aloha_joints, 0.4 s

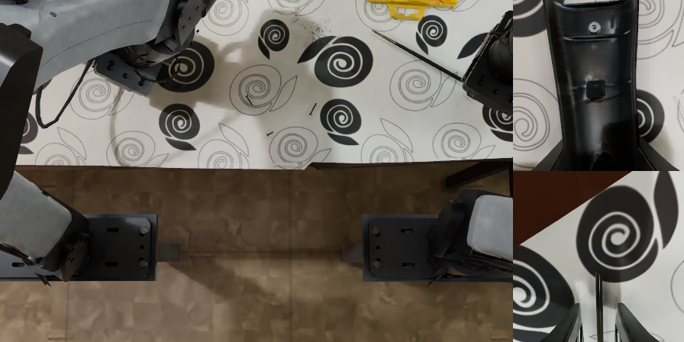R joints -13 83 39 -46 0 109, 200 -274 19, 0 1 -100, -85 52 0, 24. L joints -32 98 47 -46 -27 -102, 239 173 16, 16 44 -88, 93 -36 -1, 38. Camera -14 -1 725, 15 1 -99, 0 -100 -1
[-0.555, 1.706, 0.828, -0.806, -0.474, -1.782, 0.39, -0.225, 1.447, 0.677, -0.799, -0.009, 1.894, 0.24]

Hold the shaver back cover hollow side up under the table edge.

[-0.877, 1.527, 0.850, -1.002, -0.466, -1.803, 0.00, -0.225, 1.447, 0.677, -0.799, -0.009, 1.895, 0.00]
